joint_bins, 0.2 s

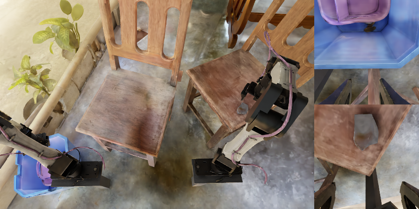R joints -33 102 82 -73 0 5, 261 -480 632, -4 3 -100, -61 -79 0, 72. L joints 59 122 43 -11 0 -45, 138 538 395, 0 0 -100, 97 24 0, 29. Camera -134 -44 1367, 47 -1 -88, -2 -100 0

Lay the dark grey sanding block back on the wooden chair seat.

128 128 128 128 128 128 206 128 128 128 128 128 128 86
